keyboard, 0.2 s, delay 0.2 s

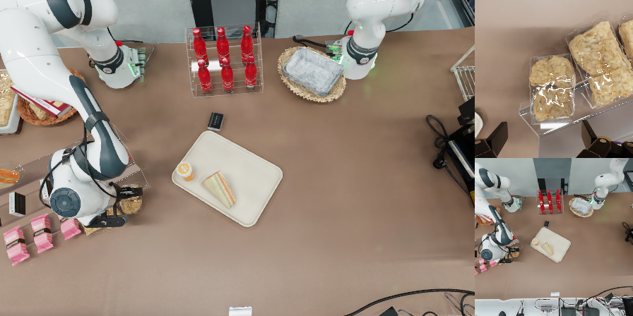R -431 945 267, -5 94 33, -100 -3 -6, 88. Camera 1051, -4 92 38, 100 4 0

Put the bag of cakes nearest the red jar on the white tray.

-
